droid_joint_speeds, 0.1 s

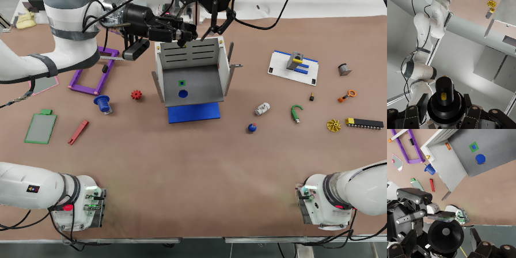R joints 22 7 22 -84 36 105 60, 380 31 534, -26 60 -76, -43 -77 -47, 76. L joints -10 -7 -19 -123 -94 101 -89, 376 31 528, -24 -97 -3, 88 -20 -44, 52. Camera -51 23 935, 35 0 -94, 0 -100 -1

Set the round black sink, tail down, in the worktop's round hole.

[0.00, 0.00, 0.00, -0.01, 0.00, 0.01, 0.00, 0.11, 0.00, 0.00, 0.00, 0.00, 0.00, 0.00, 0.00, 0.87]
